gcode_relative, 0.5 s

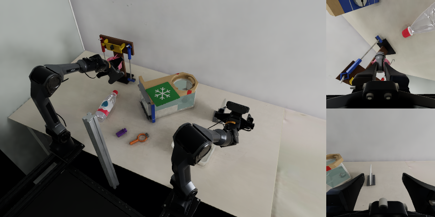R 396 -395 202, 94 -1 -34, -1 -100 0, 99. L 446 276 188, 69 15 -71, -63 62 -48, 18. Camera -352 -370 993, 60 27 -75, 41 -91 0

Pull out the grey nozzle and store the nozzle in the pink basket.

T1 G91 G1 X0.0 Y0.0 Z0.0 A0.0 B0.0 C0.0 S99.5
T2 G91 G1 X21.3 Y21.6 Z25.1 A18.2 B5.4 C-2.9 S0.0
